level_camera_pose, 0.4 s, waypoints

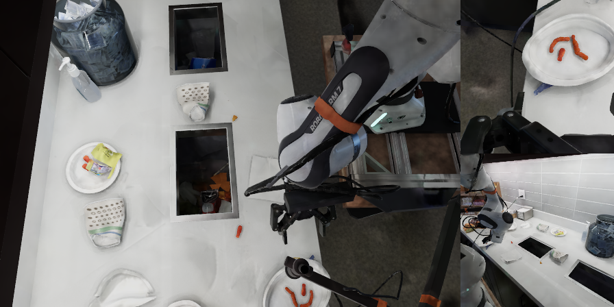R 176 813 93, 13 69 -71, -98 0 -18, 88. Camera 904, 0 93 36, 100 0 0
R544703273513569429402500482088

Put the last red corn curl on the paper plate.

R544702273514567427402500481088
